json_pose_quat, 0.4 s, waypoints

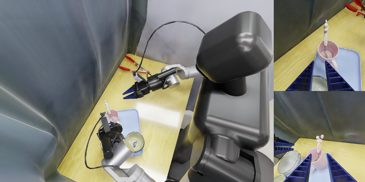R 427 -29 204, 77 58 -26, 48 -80 -37, 37. L 445 149 175, 56 -56 -61, -71 -71 0, 28. Camera 188 351 997, 20 -47 -86, -92 -38 0
{"right": {"position": [0.427, -0.029, 0.204], "rotation": [0.302, -0.787, -0.101, -0.529], "gripper": 0.037}, "left": {"position": [0.445, 0.149, 0.175], "rotation": [0.167, 0.829, -0.345, 0.407], "gripper": 0.028}}

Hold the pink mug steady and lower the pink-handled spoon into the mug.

{"done": true}
